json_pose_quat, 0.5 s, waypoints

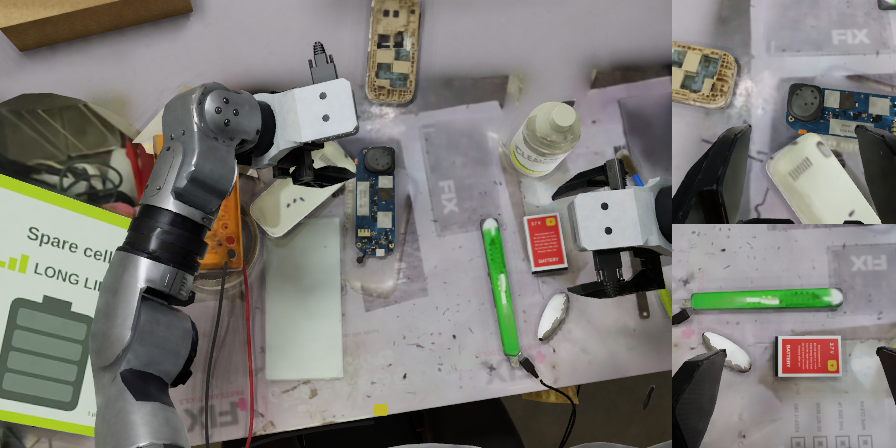R 210 -209 83, 1 57 -82, 100 -1 0, 80. L 332 -19 63, -4 -68 -73, -100 4 2, 53. Camera 105 19 993, 16 -2 -99, -14 -99 0
{"right": {"position": [0.210, -0.209, 0.083], "rotation": [0.211, -0.679, -0.670, -0.214], "gripper": 0.080}, "left": {"position": [0.332, -0.019, 0.063], "rotation": [0.268, 0.646, -0.671, 0.246], "gripper": 0.053}}

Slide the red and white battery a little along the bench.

{"done": true}
